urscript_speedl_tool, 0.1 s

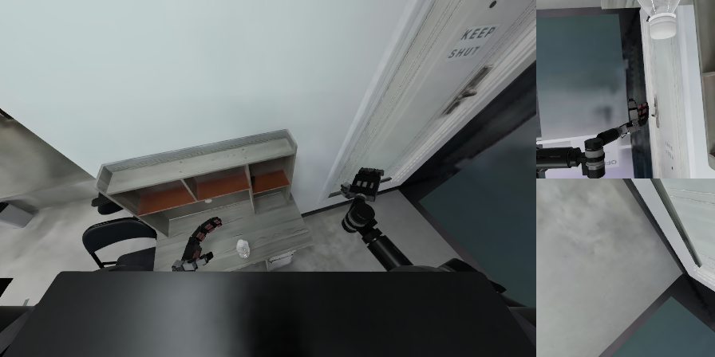R 489 787 507, -16 63 76, 98 5 17, 117, tips -37 85 167, 69 211 227, 66 239 202, 64 257 170. L -253 813 219, 44 -81 39, -38 -57 -73, 122, tips -35 -91 164, 69 -223 214, 65 -250 189, 61 -267 155. Base. Camera 1484, 0 79 61, 100 1 0

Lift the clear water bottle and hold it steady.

speedl(in_tool([0.000, 0.000, 0.000, 0.00, 0.00, 0.00]), a=5) # right
rq_move(0) # right
set_thumb([0.000, 0.000, 0.000]) # right
set_index([0.000, 0.000, 0.000]) # right
set_middle([0.000, 0.000, 0.000]) # right
set_ring([0.000, 0.000, 0.000]) # right
speedl(in_tool([0.000, 0.000, 0.000, 0.00, 0.00, 0.00]), a=5) # left
rq_move(0) # left
set_thumb([0.000, 0.000, 0.000]) # left
set_index([0.000, 0.000, 0.000]) # left
set_middle([0.000, 0.000, 0.000]) # left
set_ring([0.000, 0.000, 0.000]) # left
set_base([0.039, 0.030, -0.05])
